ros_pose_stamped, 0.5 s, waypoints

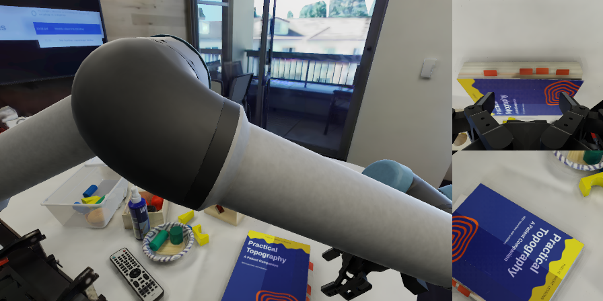R 504 -506 108, -8 57 -82, -99 -14 0, 85. Camera 77 -486 593, 78 44 -44, 49 -87 0
pose: {position: {x: 0.5041, y: -0.5060, z: 0.1078}, orientation: {x: -0.719, y: 0.626, z: 0.228, w: 0.197}}
gripper: {position: 0.0850}

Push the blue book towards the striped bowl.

pose: {position: {x: 0.5068, y: -0.5072, z: 0.0748}, orientation: {x: -0.719, y: 0.627, z: 0.227, w: 0.197}}
